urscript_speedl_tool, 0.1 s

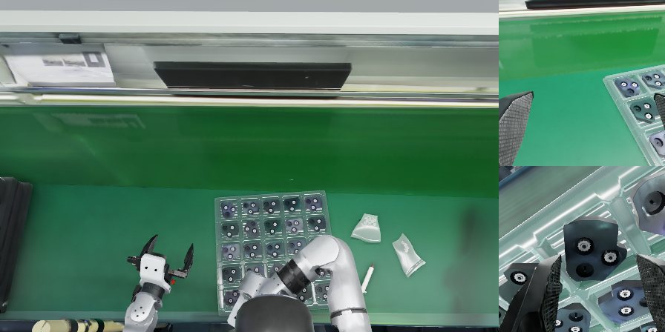R 1 1034 74, 0 100 -1, -87 0 49, 47. L -186 908 178, 24 31 92, 97 -3 -24, 82. Camera 1057, -1 93 37, 100 1 0

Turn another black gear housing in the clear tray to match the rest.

speedl(in_tool([-0.004, -0.002, 0.010, 0.00, 0.00, 0.00]), a=5) # right
rq_move(109) # right
speedl(in_tool([0.000, 0.000, 0.000, 0.00, 0.00, 0.00]), a=5) # left
rq_move(0) # left
